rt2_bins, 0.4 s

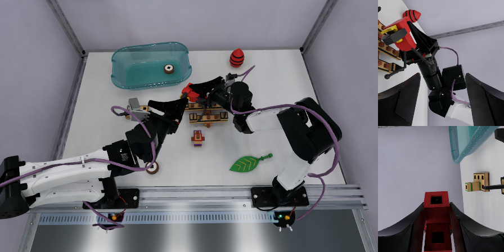R 365 0 185, 70 71 -10, -7 -7 -100, 31. L 225 43 281, 95 -31 -5, -4 -27 96, 64. Camera -165 17 872, 48 0 -88, -1 -100 -1

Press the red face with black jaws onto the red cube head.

0 128 129 128 128 128 128 202 126 131 94 103 132 133 65
